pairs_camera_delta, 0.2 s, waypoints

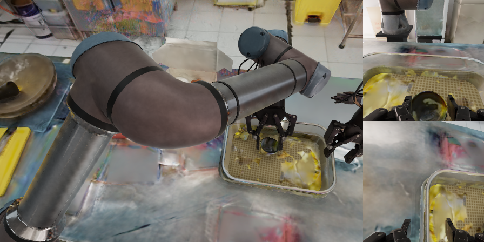R 410 89 702, -22 70 68, -96 -27 -3, 54. L 250 73 766, -3 100 6, -99 -4 17, 56. Camera 769, -9 -54 -83

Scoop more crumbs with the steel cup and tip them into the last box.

R: position x=+18 y=-18 z=-20 rotation rx=-0.3 ry=-0.2 rz=+0.0 grip=+16 | L: position x=+1 y=+6 z=+9 rotation rx=-0.3 ry=-0.3 rz=+0.1 grip=+16
